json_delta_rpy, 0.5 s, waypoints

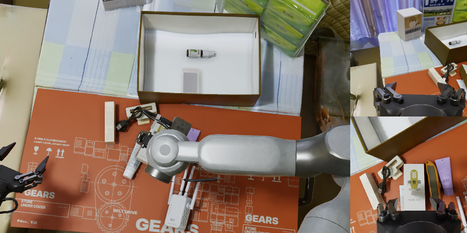R 365 43 103, 24 18 -95, -32 -91 -25, 71. L 293 332 222, 77 -22 -60, -27 -96 0, 89. Camera 120 -37 1329, 26 3 -97, 11 -99 0

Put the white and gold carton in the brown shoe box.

{"right": {"position": {"x": 14.0, "y": 9.6, "z": -67.1}, "rotation": {"roll": -0.2, "pitch": 0.1, "yaw": 0.0}, "grip": 0.76}}
